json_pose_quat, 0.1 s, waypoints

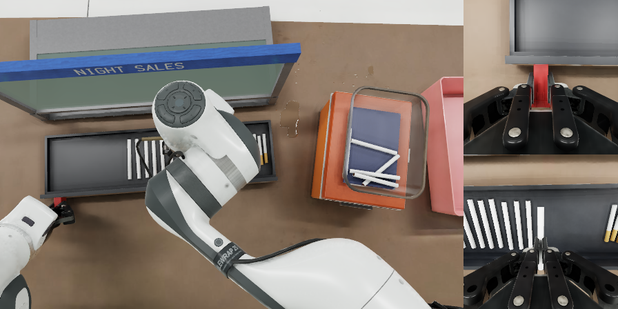R 569 84 83, -4 2 -100, 6 -100 -2, 7. L 449 401 44, 34 3 -94, 9 -100 0, 18. Camera 446 18 877, 15 -2 -99, 0 -100 2
{"right": {"position": [0.569, 0.084, 0.083], "rotation": [0.009, -0.999, -0.031, 0.019], "gripper": 0.007}, "left": {"position": [0.449, 0.401, 0.044], "rotation": [0.006, -0.984, -0.043, -0.173], "gripper": 0.018}}

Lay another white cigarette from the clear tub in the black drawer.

{"right": {"position": [0.576, 0.087, 0.054], "rotation": [0.000, -0.999, -0.038, 0.001], "gripper": 0.000}, "left": {"rotation": [0.007, -0.984, -0.037, -0.176], "gripper": 0.000}}
